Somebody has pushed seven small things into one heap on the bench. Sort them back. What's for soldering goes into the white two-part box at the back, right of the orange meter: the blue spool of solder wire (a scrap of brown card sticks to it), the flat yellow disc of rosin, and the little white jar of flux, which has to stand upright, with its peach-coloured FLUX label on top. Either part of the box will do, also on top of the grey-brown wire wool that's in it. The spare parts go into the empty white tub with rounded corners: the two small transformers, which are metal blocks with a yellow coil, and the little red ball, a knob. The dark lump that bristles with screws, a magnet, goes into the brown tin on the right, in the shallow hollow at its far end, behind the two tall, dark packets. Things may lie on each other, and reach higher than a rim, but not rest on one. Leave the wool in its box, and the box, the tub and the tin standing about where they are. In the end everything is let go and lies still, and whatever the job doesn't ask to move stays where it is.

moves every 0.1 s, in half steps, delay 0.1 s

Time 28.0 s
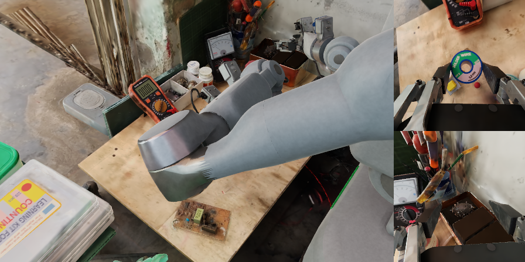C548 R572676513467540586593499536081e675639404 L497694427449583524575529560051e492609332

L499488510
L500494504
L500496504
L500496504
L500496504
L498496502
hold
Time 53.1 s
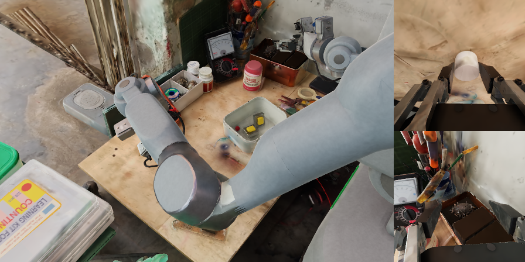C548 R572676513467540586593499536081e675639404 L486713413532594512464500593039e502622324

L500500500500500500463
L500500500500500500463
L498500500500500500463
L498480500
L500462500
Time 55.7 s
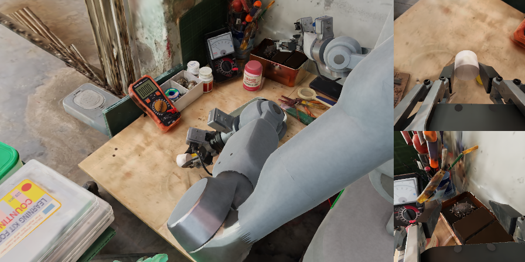C548 R572676513467540586593499536081e675639404 L489706405431569522518488598038e507625309

L518516478497520550490e560548486
L515518475495518544490e569550473
L515524471494512536490
L504520482497506524490
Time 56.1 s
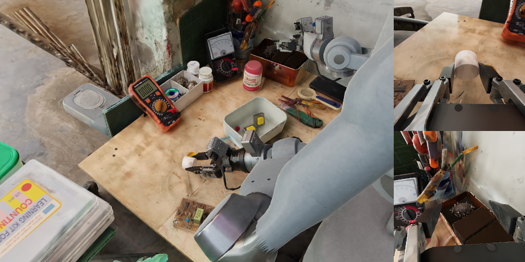C548 R572676513467540586593499536081e675639404 L492707403417546531533496594037e516632308

L501524488498504514490e546526483
L499518494499502506490e549524473
L499522488
L496508496500498500516
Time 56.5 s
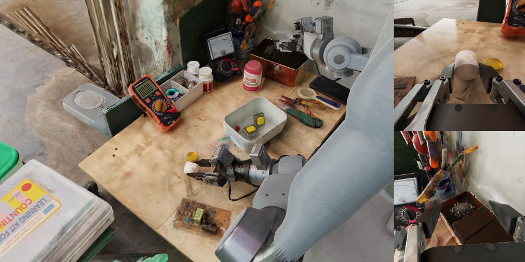C548 R572676513467540586593499536081e675639404 L493710401414539533536500593037e523636305

L498500500500500502516e513506495
L498500500500500502514e511504495
L498502498500498500505
hold
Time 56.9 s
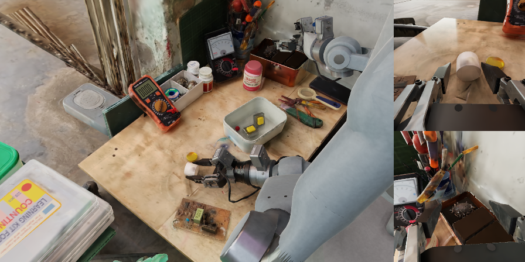C548 R572676513467540586593499536081e675639404 L493711401414539533536500593052e524636304

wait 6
L502502500492500481500
L502502500486500462500
L495482512485502452500e472470463
L496480516484502446500e477474469
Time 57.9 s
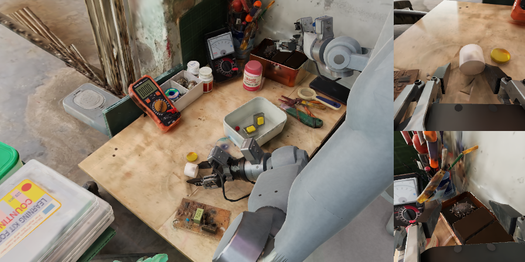C548 R572676513467540586593499536081e675639404 L493714400426562527536503593052e521633301

L497478512484500444500
L493478513484500446500
L486476515483500448500
L483480512482500448500
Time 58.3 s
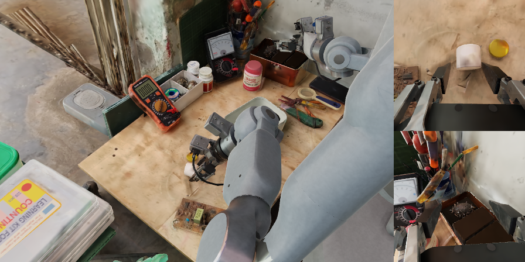C548 R572676513467540586593499536081e675639404 L496713400461591515537500593052e514628301

L479484508481500450500e465486544
L479486508481498450500e462484556
L481490506481498452500
L477492504482498458500
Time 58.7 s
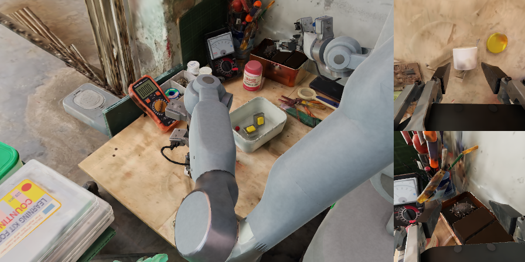C548 R572676513467540586593499536081e675639404 L496711401500600501538499592052e507625310

L482500502487498472500
L484506500492498483500e462464536
L494508499495500489500e462460518
L485508494
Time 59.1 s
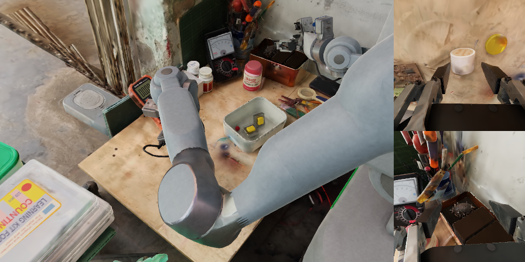C548 R572676513467540586593499536081e675639404 L495711402516599495537499593052e502622318

L494506497500500502460
L500502500500500500460e492490499
L502500500500500500460e492490499
L498500498500500502466
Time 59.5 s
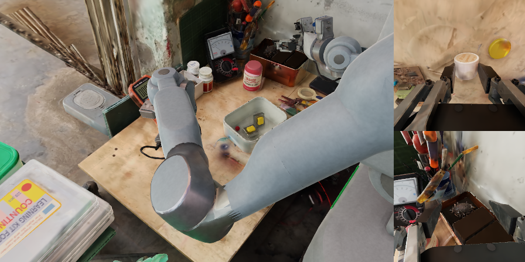C548 R572676513467540586593499536081e675639404 L495712402516598494537500593035e499619319

L496500498500500500466
L498500498500500500466
L498474500
L498448502
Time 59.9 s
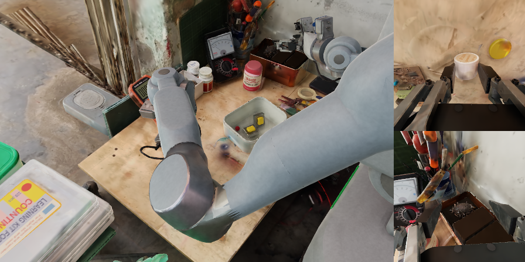C548 R572676513467540586593499536081e675639404 L495711400517598493537500593035e498617319

L496430520
L495428530e464452514
L495444530e462448518
L487460523
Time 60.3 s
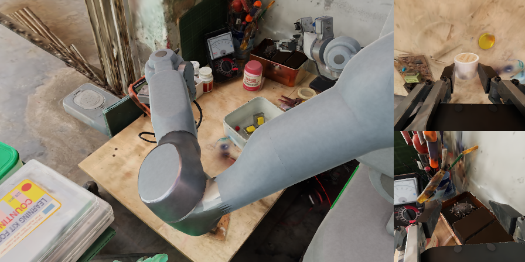C548 R572676513467540586593499536081e675639404 L494699404517598494536500593035e494613320

L497480512
L501492506e493488505
Le494490501
hold
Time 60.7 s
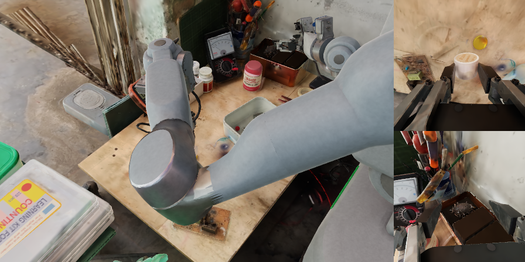C548 R572676513467540586593499536081e675639404 L493696406516599494537500593035e492609321

hold
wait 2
L496488536513512509490
L492476572524524517490
L497472600532534522490e486478519
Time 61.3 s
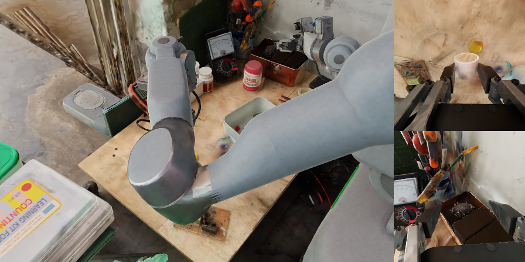C548 R572676513467540586593499536081e675639404 L492694413509600501544495590035e491607322

L498476612535538526490e485476523
L498486612535540528490
L502496615535538526490
L504502613533536526490
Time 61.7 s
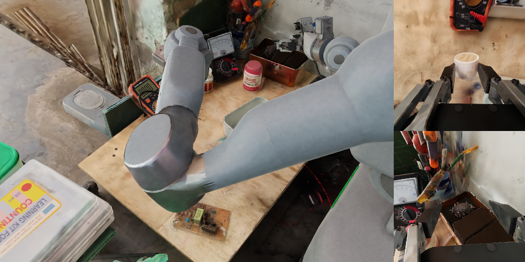C548 R572676513467540586593499536081e675639404 L490690435494597525566485573035e489605326

L504506609533536526490e497492530
L501508607534536524490e492482533
L490506608531538528490
L490506610531536528490
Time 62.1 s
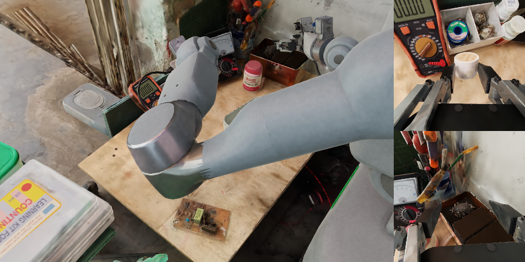C548 R572676513467540586593499536081e675639404 L490689462487582556588485544035e490605333

L492506610533534526490
L486508607533534526490
L485510605533534528490
L481530578524524521490
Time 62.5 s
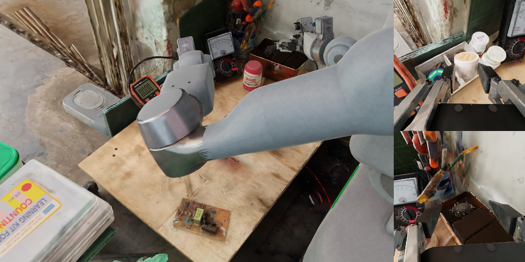C548 R572676513467540586593499536081e675639404 L490688486491561579599495515035e493607343

L482552550513514513490
L486558521503504508490
L492554501e528532517
L496536498e519526506
